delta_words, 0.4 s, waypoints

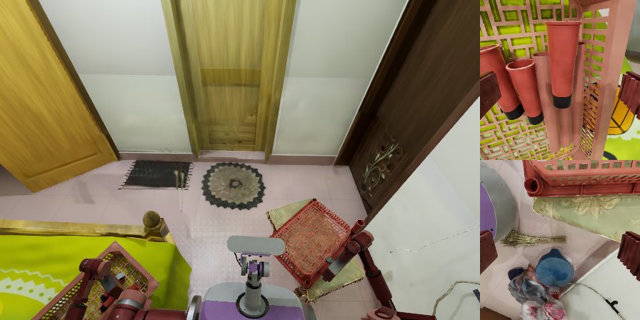R 462 1184 366, 0 100 -1, 79 0 61, 92. L -575 1239 309, 10 99 -2, 75 -9 -66, 92. Camera 1427, 1 72 69, 100 -1 0

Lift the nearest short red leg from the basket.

R right 0 L left 12 down 55 near 26 tipaway 2 tipright 3
